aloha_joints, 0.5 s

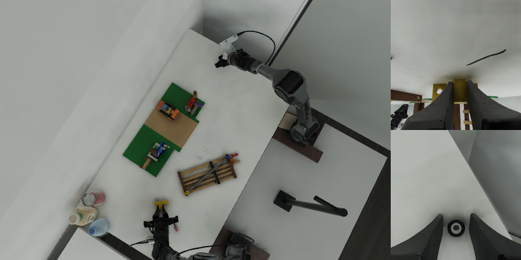R joints -14 122 -77 -16 21 27, 470 -445 16, 43 -24 -87, -49 -87 0, 30. L joints 25 112 -49 -74 47 -43, 365 301 17, 45 -55 -71, 79 62 2, 14. Camera 291 131 1440, 8 -14 -99, -86 -50 0
[0.435, 1.961, -0.855, -1.285, 0.828, -0.754, 0.15, -0.253, 2.123, -1.338, -0.276, 0.364, 0.469, 0.34]

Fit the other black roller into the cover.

[0.435, 1.961, -0.855, -1.285, 0.828, -0.754, 0.00, -0.253, 2.123, -1.338, -0.281, 0.360, 0.474, 0.00]
